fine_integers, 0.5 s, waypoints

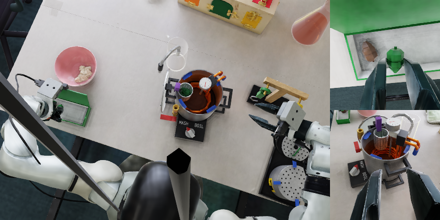R 306 -137 211, 13 90 -42, 99 -14 0, 26. L 127 400 47, 21 -2 -98, -3 -100 2, 18. Camera 87 24 936, 18 7 -98, 38 -92 0
30621,-13678,21069,-16451,-14244,-10547,2574,12696,40040,4744,31046,-371,3330,1823

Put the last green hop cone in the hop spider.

30621,-13678,21069,-16435,-14246,-10556,2590,15178,31225,8338,28653,-3708,2498,584
